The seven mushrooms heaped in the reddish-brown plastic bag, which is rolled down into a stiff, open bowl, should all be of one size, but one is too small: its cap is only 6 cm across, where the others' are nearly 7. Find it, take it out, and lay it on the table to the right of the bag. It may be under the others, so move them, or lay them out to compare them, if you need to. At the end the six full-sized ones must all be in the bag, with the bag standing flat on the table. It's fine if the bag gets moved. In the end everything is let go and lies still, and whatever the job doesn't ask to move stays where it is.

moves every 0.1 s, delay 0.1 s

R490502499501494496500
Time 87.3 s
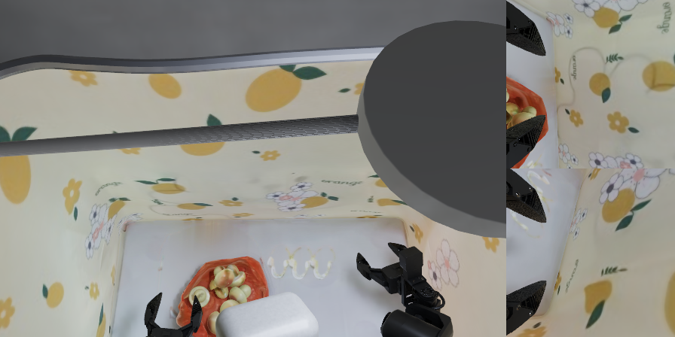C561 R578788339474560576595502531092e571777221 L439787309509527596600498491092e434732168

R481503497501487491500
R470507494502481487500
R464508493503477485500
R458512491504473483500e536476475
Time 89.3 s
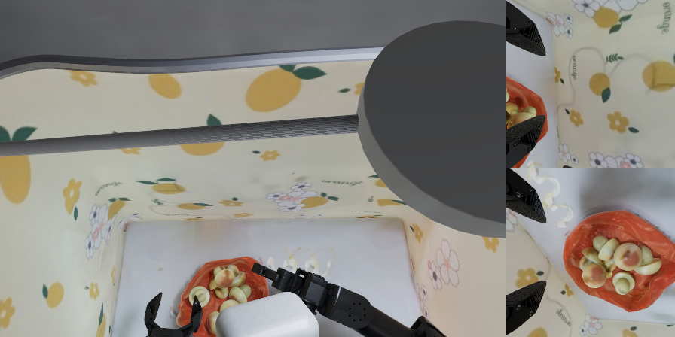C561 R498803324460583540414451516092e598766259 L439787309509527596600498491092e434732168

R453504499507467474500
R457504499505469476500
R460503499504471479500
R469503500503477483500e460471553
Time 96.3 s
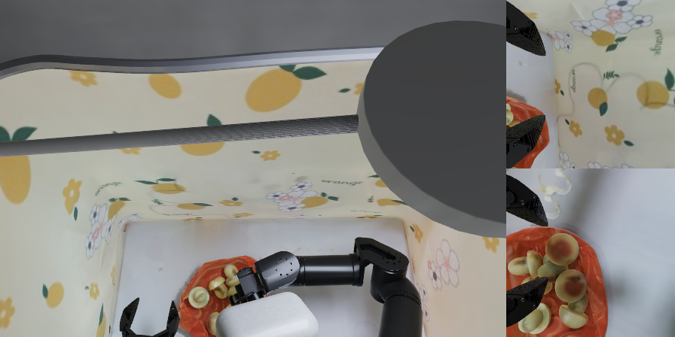C561 R486817309498599515409504459084e572746304 L424783305510527596600498491092e411719170

R447498493520490503506
R460503494515492502505
R469502494511494502500
R486502498506498500500
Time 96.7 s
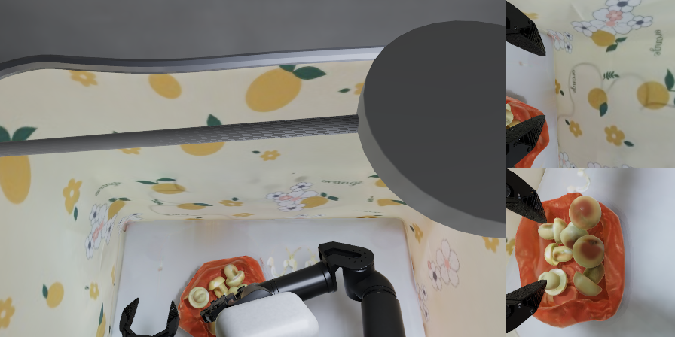C561 R467815306489592539414510450090e556747306 L424783305509527596600498491092e411719170

R495501497
hold
hold
hold
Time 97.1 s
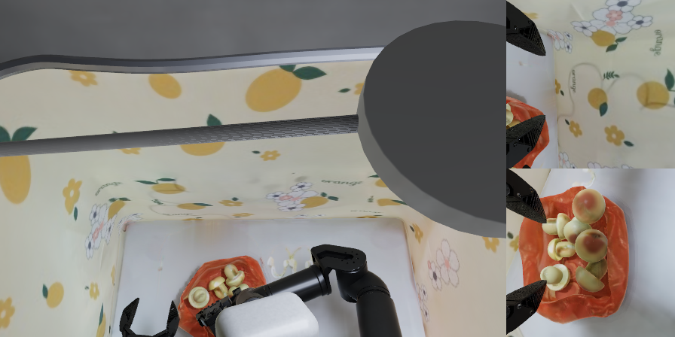C561 R464815306488590541414512450091e553748306 L424783305509527596600498491092e411719170

R500507504501496499460
R499513507501493498460
R500520512502491497463
R499524515502490497479
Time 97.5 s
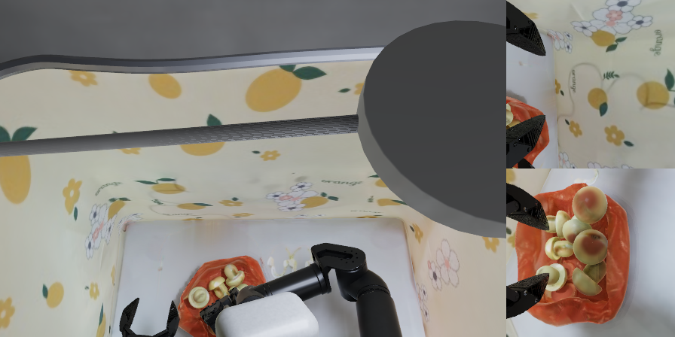C561 R464819307487590541418514444064e553747306 L424783305509527596600498491092e411719170

R500527516502492497494
R500527517502495498500
R499524513
R499520510e497511493
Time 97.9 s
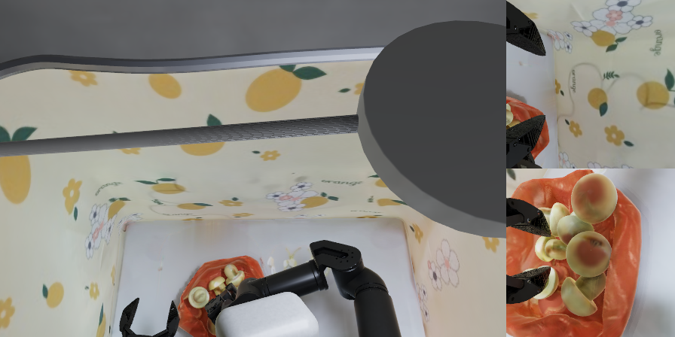C561 R463829313485589542424517437051e551746306 L424783305509527596600498491092e411719170

R497516506e497514491
R495514503
R494512503
R494512502
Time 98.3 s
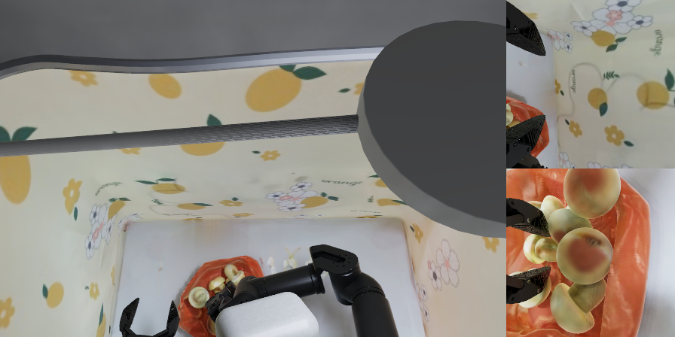C561 R462836316485589542425518437051e550750304 L424783305509527596600498491092e411719170

R496512502
R496511502e496510492
R498507501500500500469e498509493
R498503499499501501469
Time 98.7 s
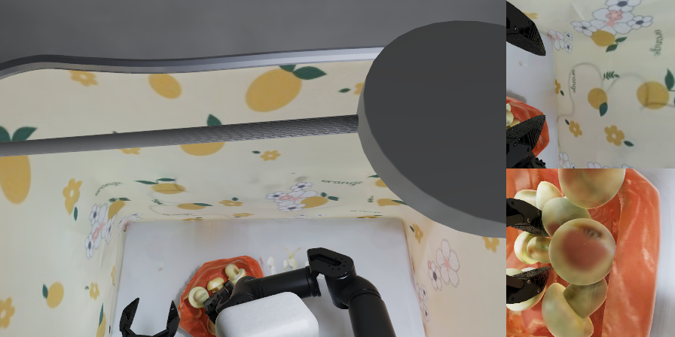C561 R460840317486589543425518436048e548752302 L424783305509527596600498491092e411719170

R498499500500500500476
R499499500500500500478
R500499500500500500478
R500500500500500500478
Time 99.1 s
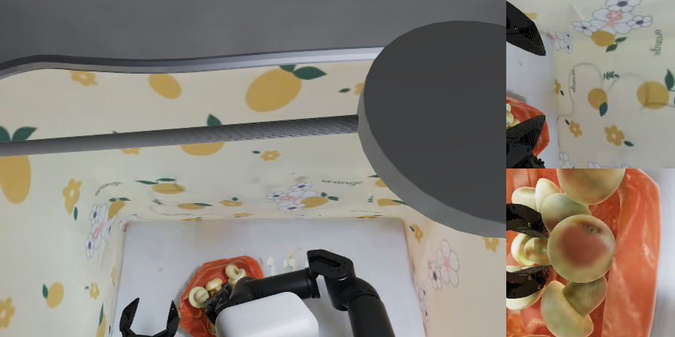C561 R460841317486589543425518437043e548752302 L424783305509527596600498491092e411719170

R500489498
R501478495
R500462495
R501454496
R499451499e507491506
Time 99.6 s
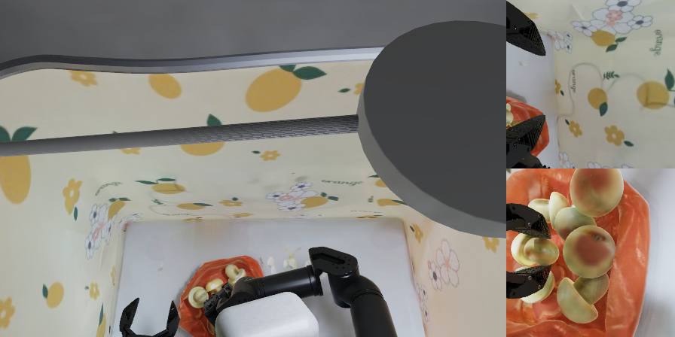C561 R461831314486590542425518437043e549750303 L424783305509527596600498491092e411719170

R499453501e505490507
R498472502
R498489502
hold
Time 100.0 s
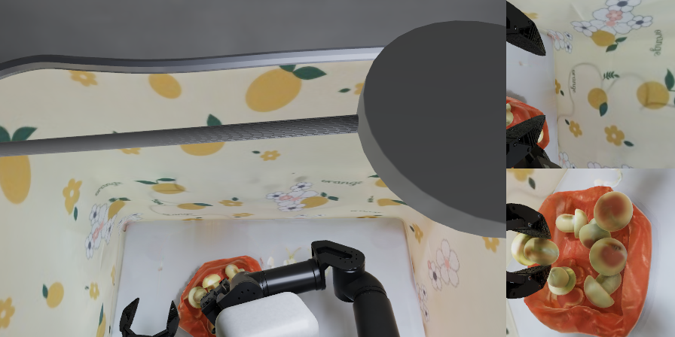C561 R460816314485589542425518437043e551747306 L424783305509527596600498491092e411719170

hold
R513500499499500500490
R525499497
R539499497498500501490
R546499494
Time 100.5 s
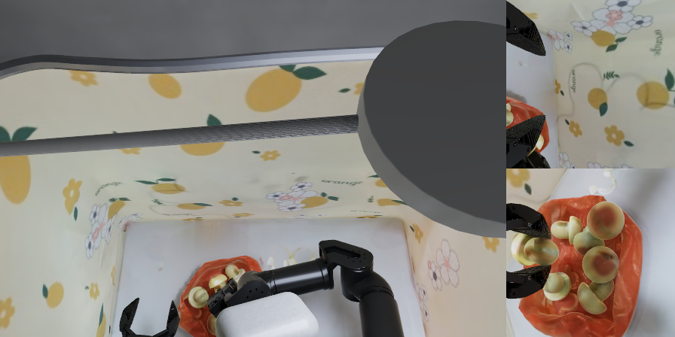C561 R467816314485590541425517436043e558747306 L424783305509527596600498491092e411719170

R556499494497500501490
R560498491496499501490e562486488
R564497492497500501490
R565497492498500500490
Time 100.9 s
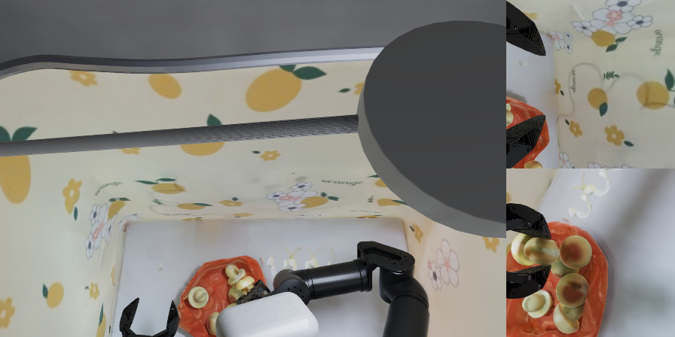C561 R490816312484591537425513435043e581743302 L424783305509527596600498491092e411719170

R565499491497499500490
R565498492497499501490
R559511495498500501490
R552524496498501500490
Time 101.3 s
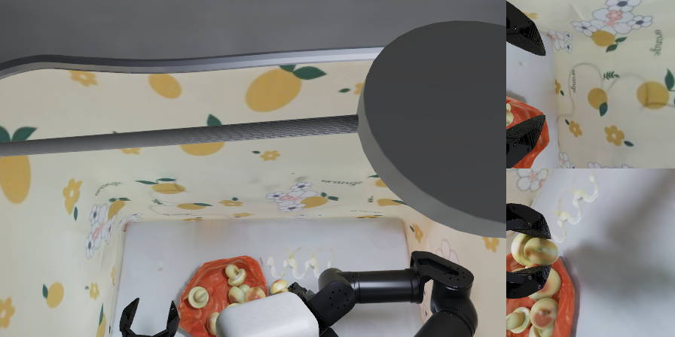C561 R515816309482593533426509434043e605735291 L424783305509527596600498491092e411719170

R531537494497501499490
R513543495497500500490
R502538496e495518494
R503531496e495517495
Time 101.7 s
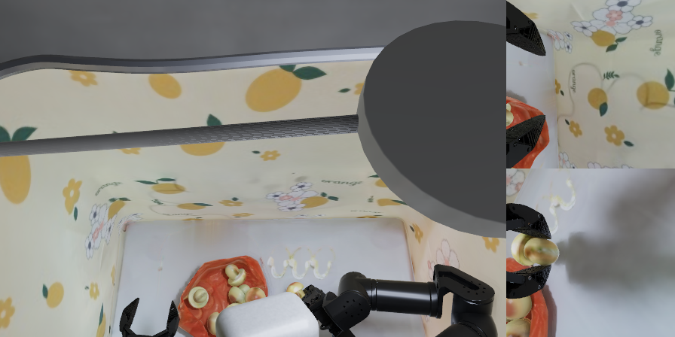C561 R526830309482593531425507434043e613734283 L424783305509527596600498491092e411719170

R499522498
R499517499
R500512498
R500510498
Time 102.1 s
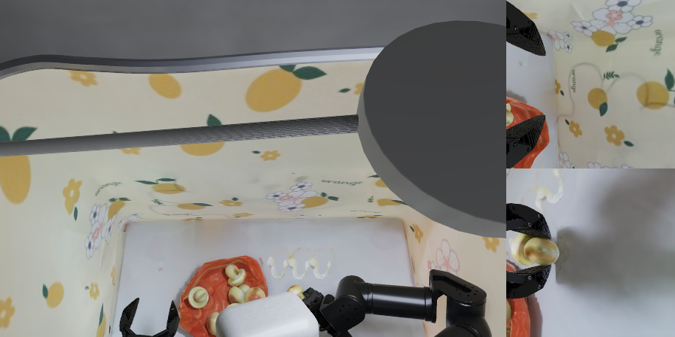C561 R526838309482593530425507434043e611739281 L424783305509527596600498491092e411719170

R500505499500500500516
R499502499500500500516
R500501499500500500514
R500501499499500500506
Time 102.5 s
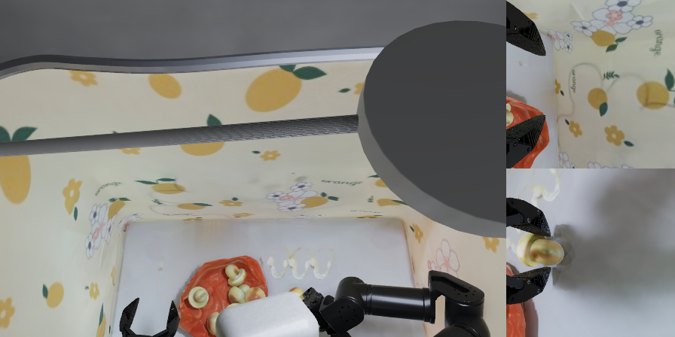C561 R526840309482594530425507434054e611739281 L424783305509527596600498491092e411719170

hold
hold
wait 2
R501492497
R503483494
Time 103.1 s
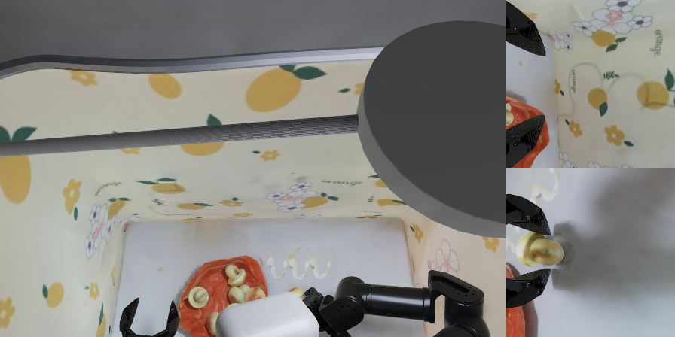C561 R526839308482594530425506434057e611739281 L424783305509527596600498491092e411719170

R505471492
R506463492
R505456493501500500524
R504453495501500500524
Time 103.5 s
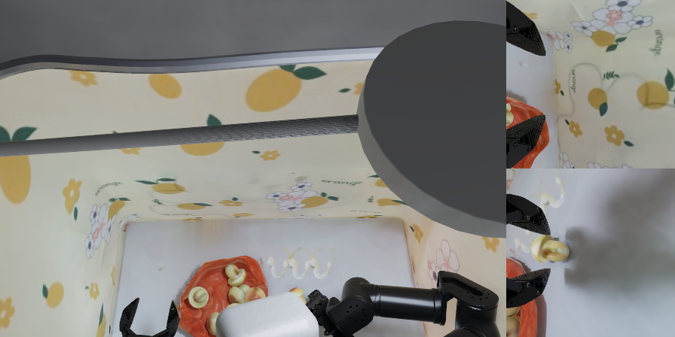C561 R529828304482594529425506434059e615734279 L424783305509527596600498491092e411719170

R501460499502500500531
R500469503502500500519
R500484502501500500511
R500493503e502501497
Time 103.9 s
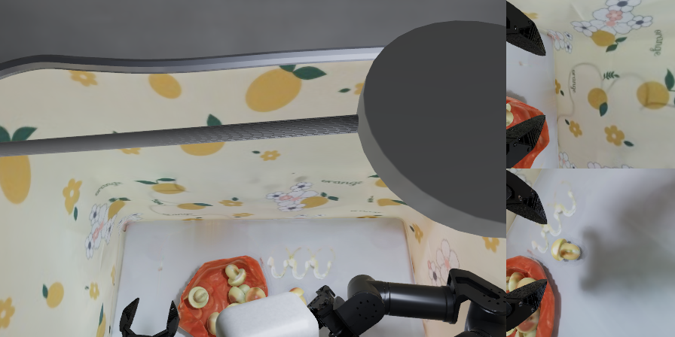C561 R529814303482594530425507434090e618728278 L424783305509527596600498491092e411719170

hold
hold
hold
hold
